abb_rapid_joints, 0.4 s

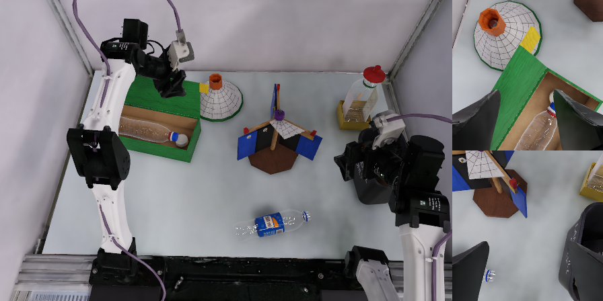R joints -9 42 52 -39 -28 -14, 243 -272 270, 84 33 -42, 37 -93 0, 90. L joints -4 122 126 -62 42 58, 491 179 238, 35 -70 -63, -93 -33 -15, 56. Camera -180 27 983, 51 2 -86, 2 -100 -1
T_ROB_R: MoveAbsJ [-9.2,41.6,51.8,-39.1,-27.7,-14.1], vmax, fine, tool0;
T_ROB_R: g_MoveTo 90.1;
T_ROB_L: MoveAbsJ [-4.0,122.0,125.9,-62.1,41.7,57.6], vmax, fine, tool0;
T_ROB_L: g_MoveTo 55.7;

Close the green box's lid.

T_ROB_R: g_MoveTo 91.1;
T_ROB_L: MoveAbsJ [-4.0,126.4,125.8,-61.8,52.8,80.6], vmax, fine, tool0;
T_ROB_L: g_MoveTo 54.1;
